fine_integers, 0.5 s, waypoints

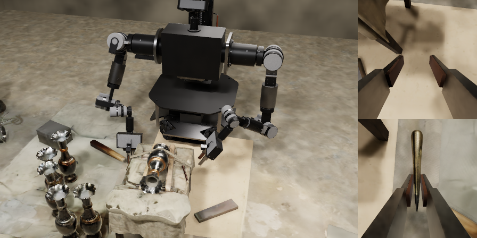R 420 -268 76, 34 5 -94, 16 -99 0, 11. L 399 134 149, 14 -53 -84, -97 -23 -2, 42. Camera 1856 374 1426, -80 -20 -56, -24 97 0
42019,-26813,7560,-30591,-2531,-5358,1131,39883,13381,14867,21277,-16965,6535,4247

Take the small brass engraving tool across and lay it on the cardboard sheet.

38977,-16594,9493,-27341,-11643,-4773,0,35229,4465,16108,19050,-19040,5528,4057
